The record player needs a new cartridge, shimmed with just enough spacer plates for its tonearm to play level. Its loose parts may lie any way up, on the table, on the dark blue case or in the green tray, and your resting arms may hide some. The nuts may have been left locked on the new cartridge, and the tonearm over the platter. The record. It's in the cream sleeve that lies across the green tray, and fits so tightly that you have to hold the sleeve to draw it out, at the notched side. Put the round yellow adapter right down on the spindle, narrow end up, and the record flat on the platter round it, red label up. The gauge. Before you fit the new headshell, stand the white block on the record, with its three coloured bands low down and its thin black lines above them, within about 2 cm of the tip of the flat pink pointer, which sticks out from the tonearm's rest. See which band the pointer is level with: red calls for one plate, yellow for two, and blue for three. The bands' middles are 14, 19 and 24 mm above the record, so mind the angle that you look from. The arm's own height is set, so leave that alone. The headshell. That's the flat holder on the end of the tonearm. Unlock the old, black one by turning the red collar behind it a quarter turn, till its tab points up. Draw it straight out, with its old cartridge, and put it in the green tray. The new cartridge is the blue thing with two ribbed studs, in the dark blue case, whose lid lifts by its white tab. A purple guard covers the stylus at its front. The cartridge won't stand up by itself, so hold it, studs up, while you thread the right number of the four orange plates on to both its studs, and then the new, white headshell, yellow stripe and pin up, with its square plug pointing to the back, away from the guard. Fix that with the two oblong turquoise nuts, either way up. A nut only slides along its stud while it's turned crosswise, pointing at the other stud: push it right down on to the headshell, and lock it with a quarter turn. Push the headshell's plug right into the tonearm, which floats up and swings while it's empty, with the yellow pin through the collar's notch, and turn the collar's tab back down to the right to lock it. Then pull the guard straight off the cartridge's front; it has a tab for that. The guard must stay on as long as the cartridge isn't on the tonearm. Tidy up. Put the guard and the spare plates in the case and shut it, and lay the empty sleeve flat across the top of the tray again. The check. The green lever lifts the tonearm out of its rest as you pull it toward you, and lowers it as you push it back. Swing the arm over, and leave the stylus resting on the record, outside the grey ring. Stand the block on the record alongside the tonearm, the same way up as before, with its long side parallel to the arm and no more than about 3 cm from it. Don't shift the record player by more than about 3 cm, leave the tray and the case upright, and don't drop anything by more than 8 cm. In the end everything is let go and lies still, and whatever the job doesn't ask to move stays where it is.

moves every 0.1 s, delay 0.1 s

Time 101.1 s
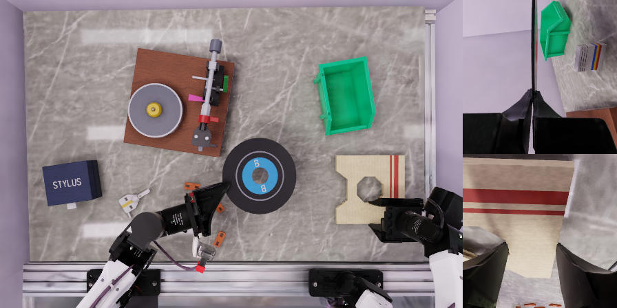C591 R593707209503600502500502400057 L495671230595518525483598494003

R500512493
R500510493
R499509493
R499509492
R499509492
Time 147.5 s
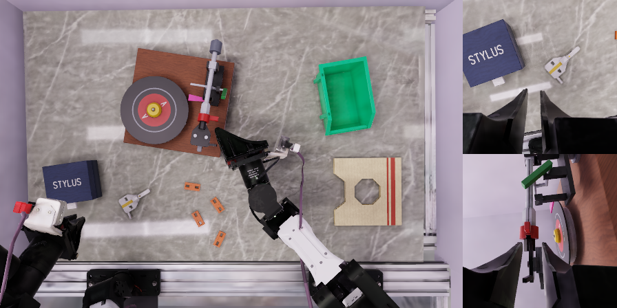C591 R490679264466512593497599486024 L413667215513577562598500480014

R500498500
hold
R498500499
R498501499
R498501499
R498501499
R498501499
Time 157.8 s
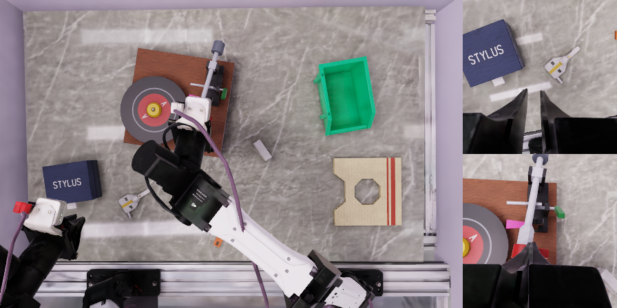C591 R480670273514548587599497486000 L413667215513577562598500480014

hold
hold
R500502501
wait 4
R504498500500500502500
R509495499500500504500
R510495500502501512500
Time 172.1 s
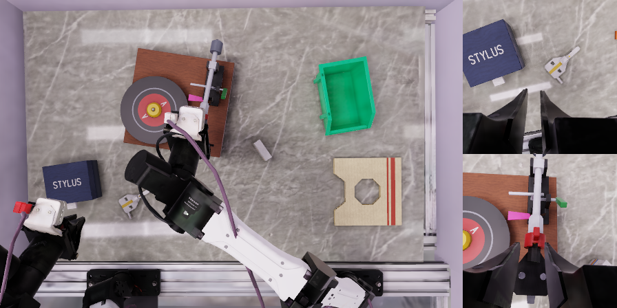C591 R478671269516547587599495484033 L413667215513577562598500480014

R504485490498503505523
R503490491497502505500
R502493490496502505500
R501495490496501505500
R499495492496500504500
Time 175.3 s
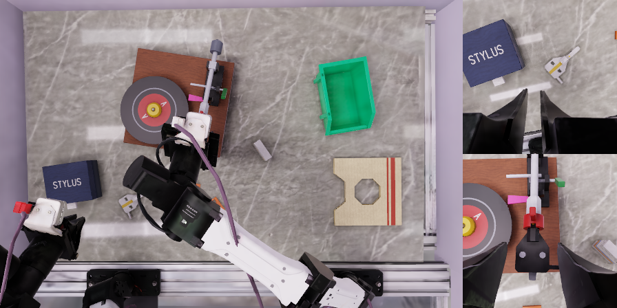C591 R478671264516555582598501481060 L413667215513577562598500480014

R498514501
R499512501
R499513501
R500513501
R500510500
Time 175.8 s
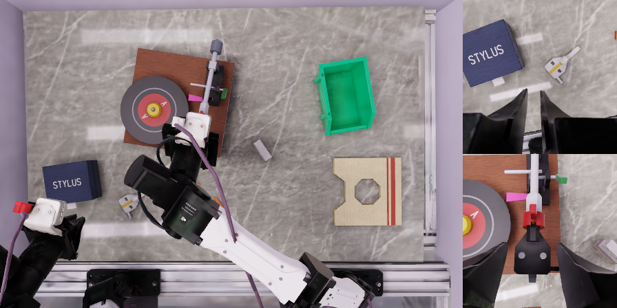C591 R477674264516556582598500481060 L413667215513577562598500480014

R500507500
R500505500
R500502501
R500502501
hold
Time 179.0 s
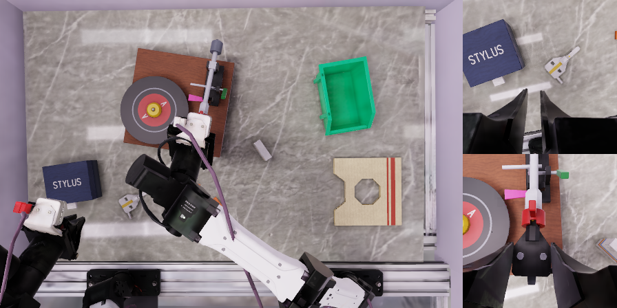C591 R477676264516556581598501480044 L413667215513577562598500480014

R498496473
R497496470
R496495468
R495495465497498499500
R495495463497498499500
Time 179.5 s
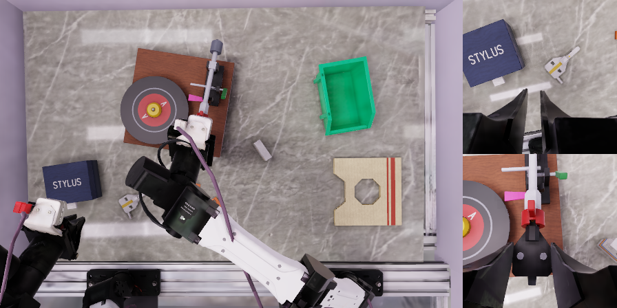C591 R477676264517554583598502478044 L413667215513577562598500480014

R495495460496498499500
R494495457496497499500
R494495457495496498500
R494495458494496498500
R494496460494495498500
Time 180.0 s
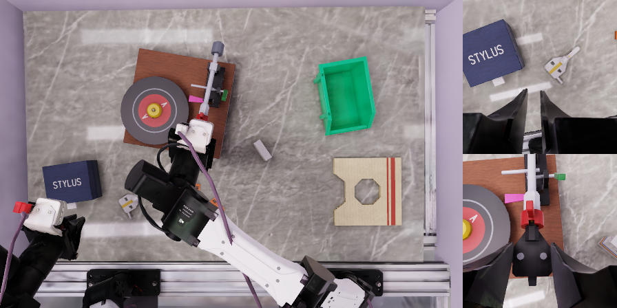C591 R477675263519552584597504475044 L413667215513577562598500480014

R494496460493494497500
R494496460493494497500
R494496460493494497500
R494496460493494497500
R494496461493494497500
R494496461493494497500
R494496461493494497500
R493496460493494497500
R494496461493494497500
R494496461493494497500
R494496461493494497500
R500500500500500500500
hold
R499500498
R498500496
R498499496499498499500
R498499496498496498500
R498498496497495497500
R498498495496494496500
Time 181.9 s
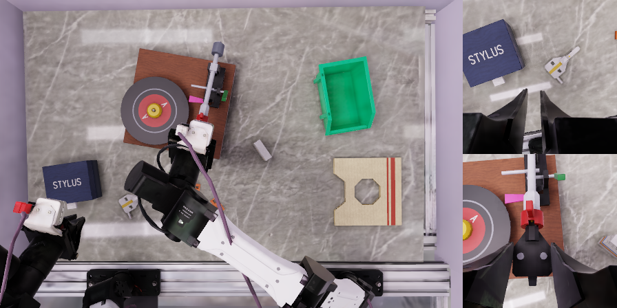C591 R478675263519551584597504475044 L413667215513577562598500480014

R497498493497495497500
R496497491497495498500
R496497490497496499500
R497497490497497499500
R497497489497497499500
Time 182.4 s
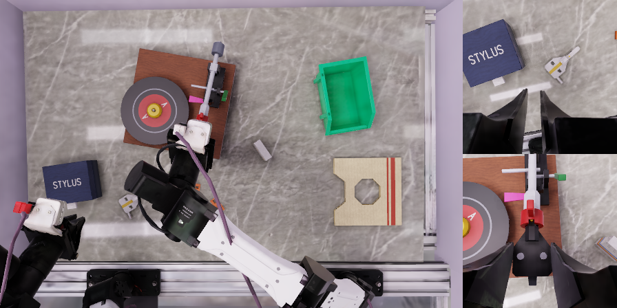C591 R478675262519552583597501477044 L413667215513577562598500480014

R496496487497497499500
R496496485498497499500
R496496484498497499500
R495496485498497500500
R496496484498497499500
R496496484498497499500
R496496484498497499500
R496496485498497499500
R496496485498497499500
R496496485498497499500
R496496486498497500500
R496496488498497500500
R498496495
R503494509501502503500
R506493516503504504500
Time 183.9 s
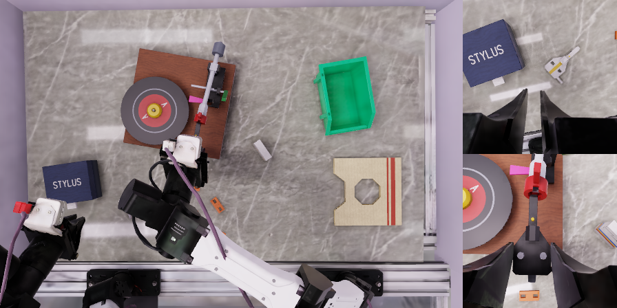C591 R474676254515556582599497484044 L413667215513577562598500480014

R508491518504505503500
R506490516505504503500
R506490516505504502500
R506490516505504502500
R506490515505504502500
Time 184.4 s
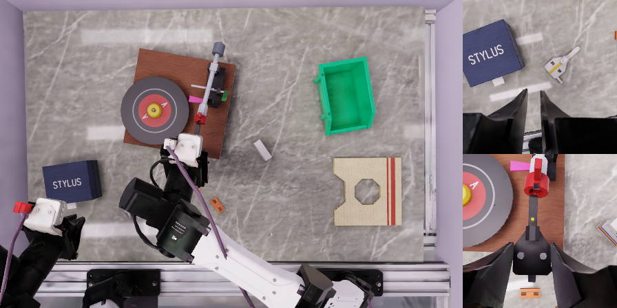C591 R474677253514557581599498484044 L413667215513577562598500480014

R505490515505504502500
R506490515505504502500
R505489514506504502500
R506490514506504502500
R506490514506504501500
R503493500503501500490
R501496485500498499490
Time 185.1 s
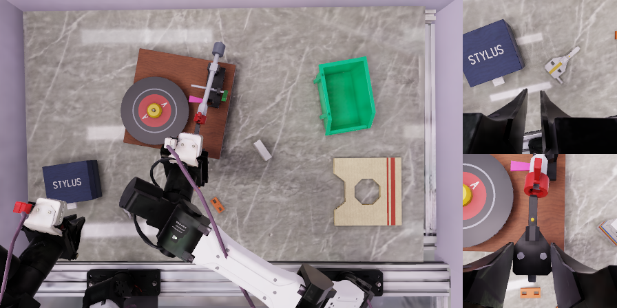C591 R474677254514558580599498484044 L413667215513577562598500480014

R500498481
R514499487500496498490
R524501492500495498490
R526503494500493498490
R527501501500492498490
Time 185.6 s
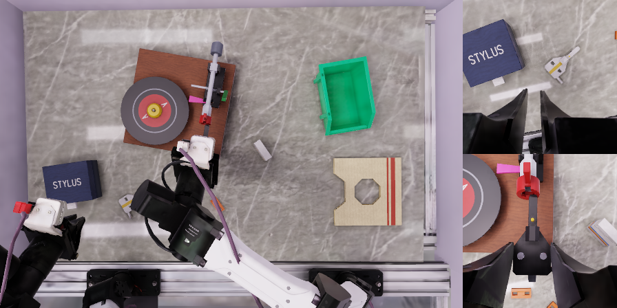C591 R482676253515557581599498483044 L413667215513577562598500480014

R526504507501491499490
R525510505500489499490
R510511498498487499490
R506509499498486501490
R506507500498485501490
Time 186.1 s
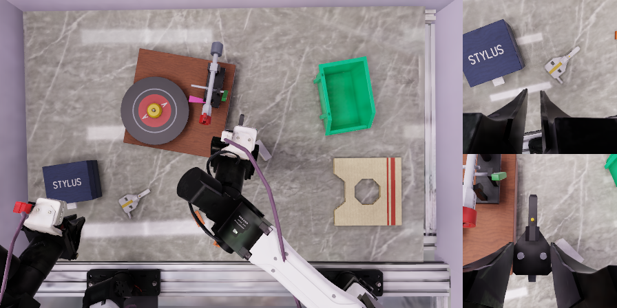C591 R500674259516553583598497482044 L413667215513577562598500480014

R514512501498484500490
R509511499497486500490
R507509502498485501490
R505509502498484501490
R511513502498483500490
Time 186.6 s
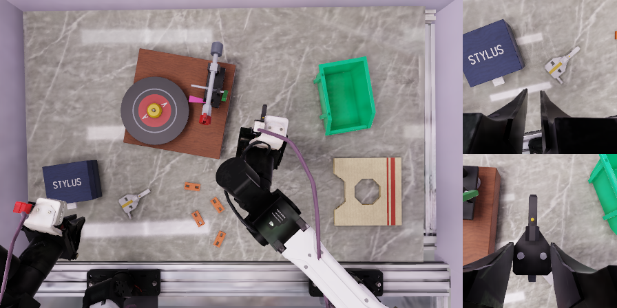C591 R514674264513552585599498486044 L413667215513577562598500480014

R505512500498484500490
R505509503498484501490
R504509504499483501490
R509511505498482501490
R503511502498484501490
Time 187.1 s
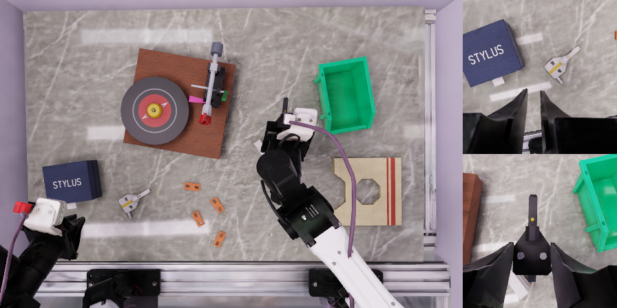C591 R528675268509551585600498490044 L413667215513577562598500480014

R503510504499483501490
R501509505499482501490
R507511506499481501490
R502510505499483501490
R502509506500482501490
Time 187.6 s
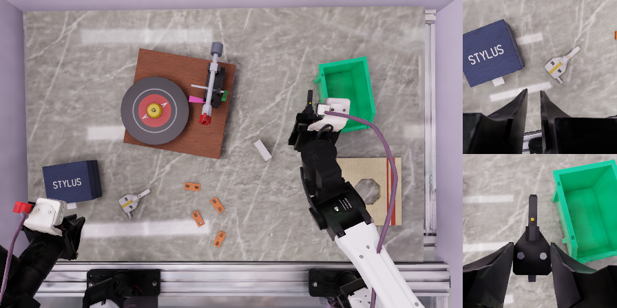C591 R543675273507551586600498494044 L413667215513577562598500480014

R500509506500481501490
R504509508500480502490
R500509506500482502490
R500508508501482502490
R498508508501480501490
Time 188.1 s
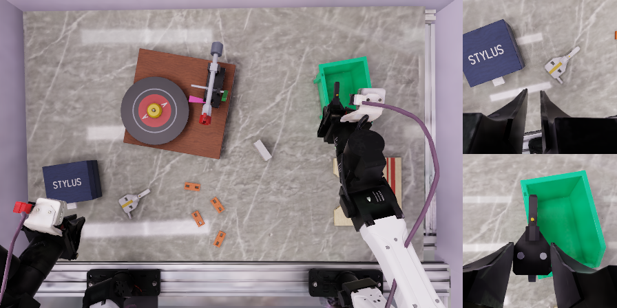C591 R558676278504550586600498497044 L413667215513577562598500480014

R499508510501480502490
R498510509500482501490
R493514508500482501490
R484518508499482501490
R480521508499482502490
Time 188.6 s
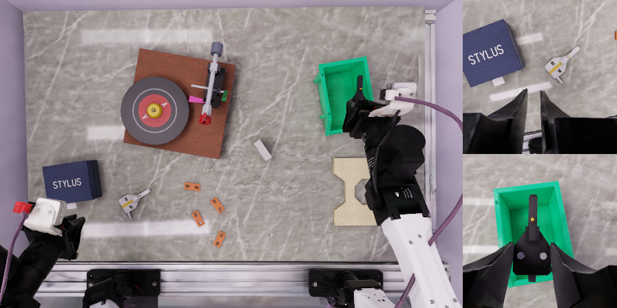C591 R570674281499547588600497502044 L413667215513577562598500480014

R479524508498483502490
R480524507498484502490
R479522506498485502490
R477520505498485502490
R476520505498485502490
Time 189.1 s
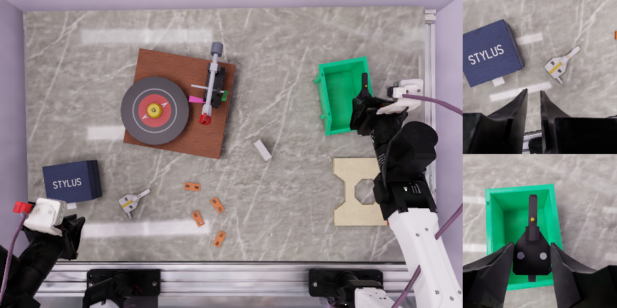C591 R574677283496547588600498506044 L413667215513577562598500480014

R477521506498486502490
R476521506498486502490
R474519505498487502490
R471516504499487502490
R470514503499487502490
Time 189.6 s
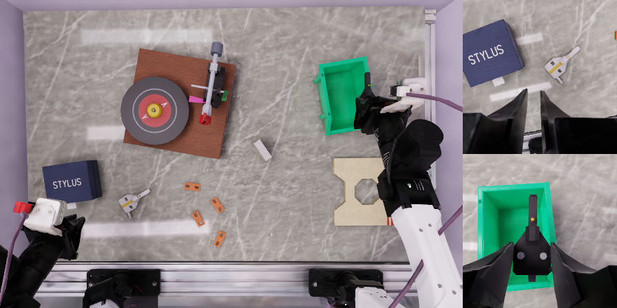C591 R576678283495548588600497507044 L413667215513577562598500480014

R469514503499487502490
R469516503498487503490
R473515502498489502490
R477512500498490502490
R484504499500493502490
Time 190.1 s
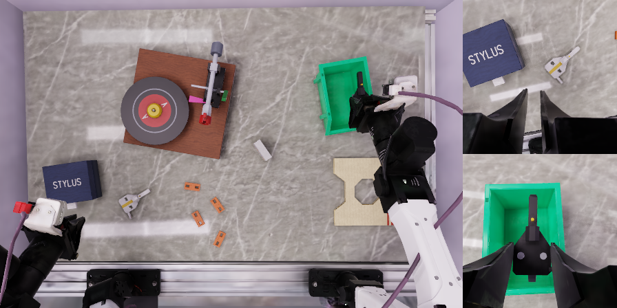C591 R571682284488549586599499515044 L413667215513577562598500480014

R493499499501497501490
hold
R501501498
R502501498
R502501498
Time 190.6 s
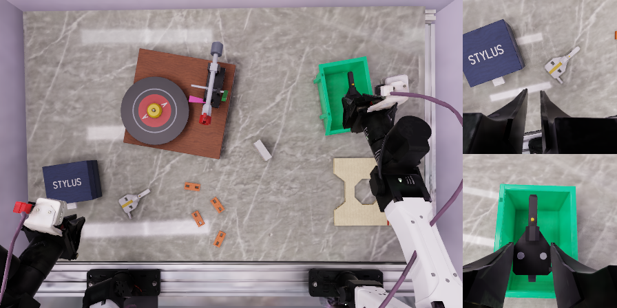C591 R569682285484548586598500518044 L413667215513577562598500480014

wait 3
R501498500
hold
hold
R501509501498500501490
R502519502497500501490
R502530503497500501490
R502538504496501501490
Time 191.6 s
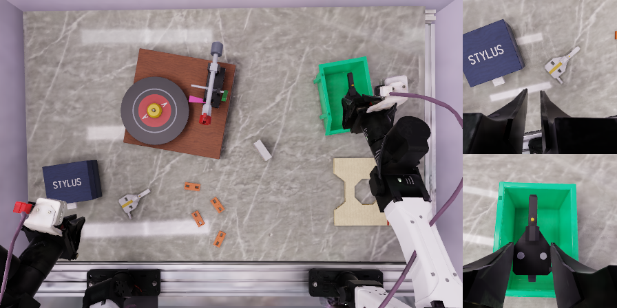C591 R569684285484548586598500518044 L413667215513577562598500480014

R502535503496501501490
R502529503
R502520505
R502517505
R502519504
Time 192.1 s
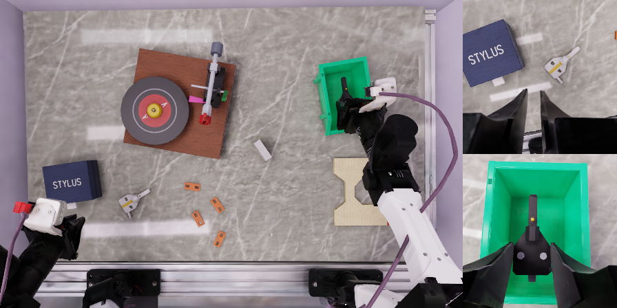C591 R569693285484551584598501518044 L413667215513577562598500480014

R502516503
R502514503
R502513504
R502515503
R502518502
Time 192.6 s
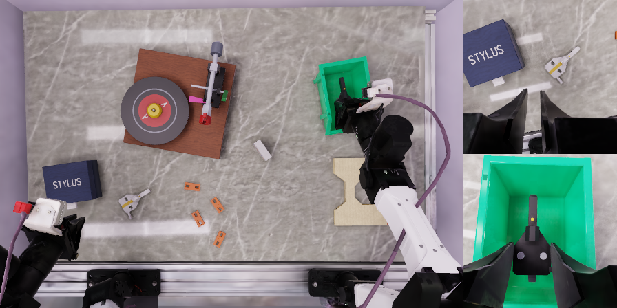C591 R569696285484551585598500518044 L413667215513577562598500480014

R502518501
R502513501
R502510502
R502507502
R502507501
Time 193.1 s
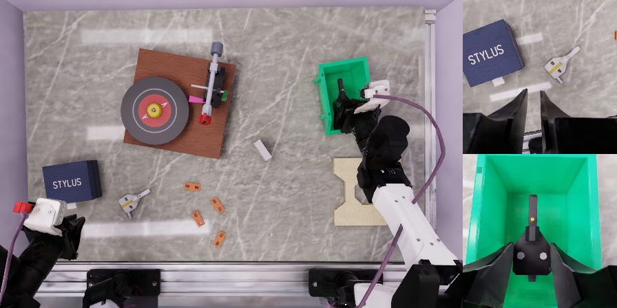C591 R569699285484551585598500518044 L413667215513577562598500480014

R502508501
R502508501
R501508500
R501506500
R500502500
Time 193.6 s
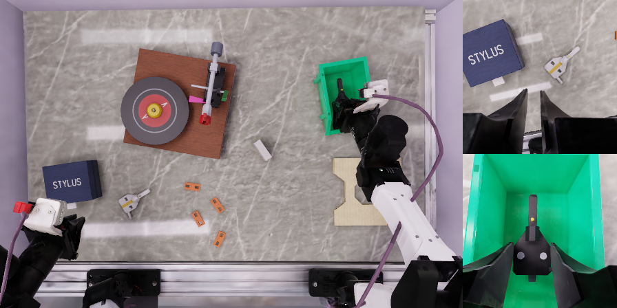C591 R569701285484552584598501518044 L413667215513577562598500480014

hold
hold
hold
hold
R501500500500500500514
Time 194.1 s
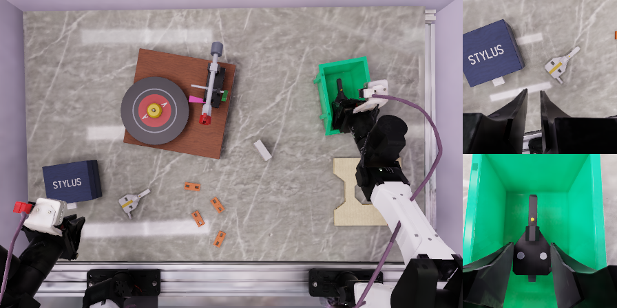C591 R569701285484551584598501518044 L413667215513577562598500480014

R501500500500500500508
R501500500500500500507
hold
hold
hold
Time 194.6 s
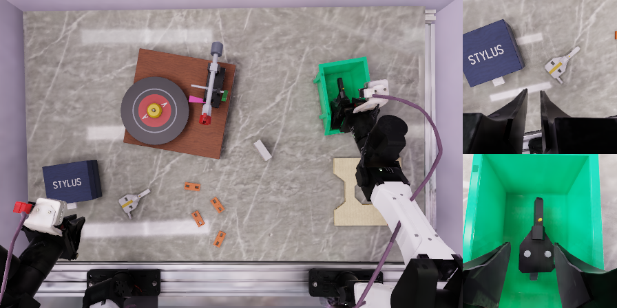C591 R569701286484551585598501518052 L413667215513577562598500480014

hold
R500491496
R500482494
R500472492
R500461492
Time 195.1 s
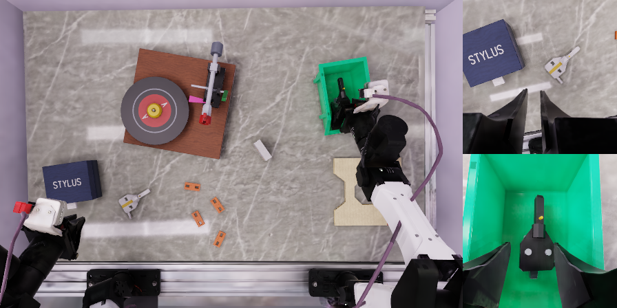C591 R569701285484552584598501517052 L413667215513577562598500480014

R500453494
R500451495
R500454498
R499458499
R489460497502497500500
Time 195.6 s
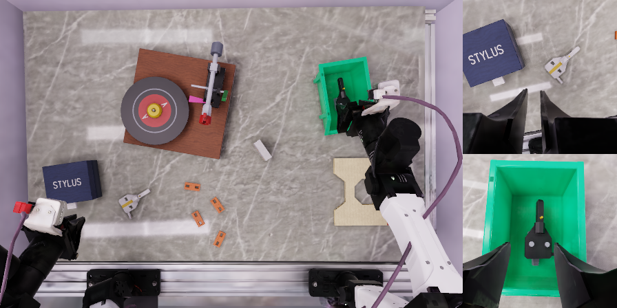C591 R570690282485552584599501517052 L413667215513577562598500480014

R478462494502495500500
R465472490504493500500
R454480488506491500500
R450489487508490501500
R453497483508491501490
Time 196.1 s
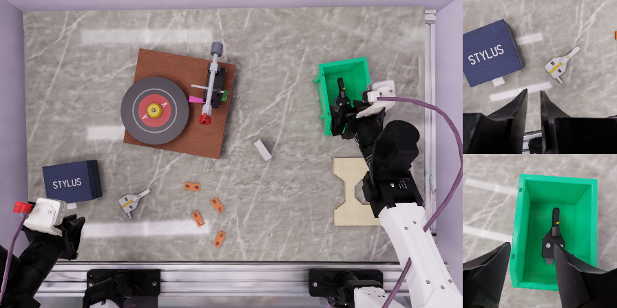C591 R561683280479550584597501524052 L413667215513577562598500480014

R457499483508492502490
R459493485510493502492
R458487485512492503500
R458485483513492503500
R460485482513492504500
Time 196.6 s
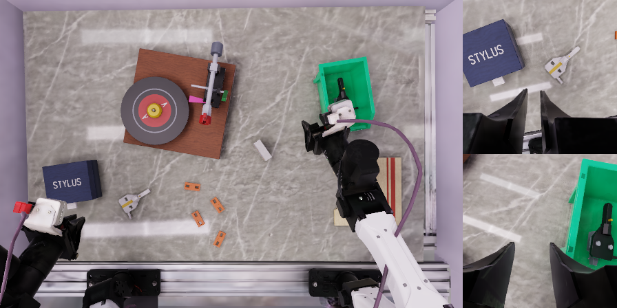C591 R544690271467548582593502536042 L413667215513577562598500480014

R461486480513492504500
R461486478513492505500
R463485477513492505500
R465484476512493506500
R469483478512493506500
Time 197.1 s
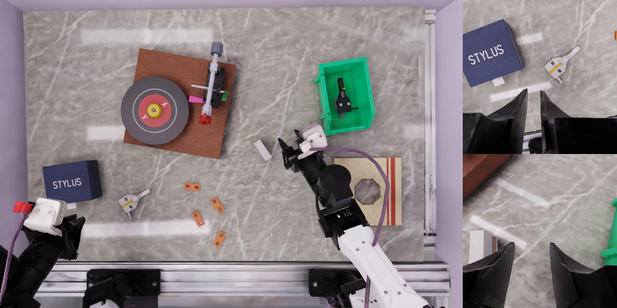C591 R530693261456541580588501548042 L413667215513577562598500480014

R474482480511495506500
R478482484510496506500
R483482488509497505500
R487485492508498505500
R490489494507499504500
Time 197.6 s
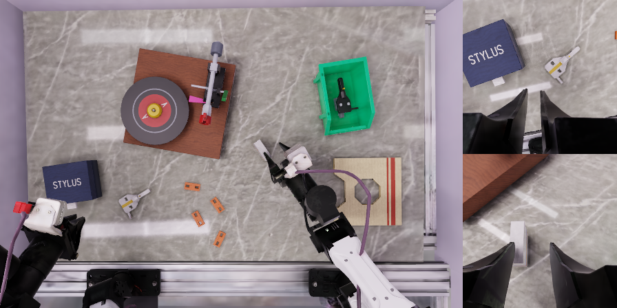C591 R521693253448533578583501555042 L413667215513577562598500480014

R491491495506499503500
R491494495505499503500
R492497495504499502500
R493501494504499502500
R493504494503499501500
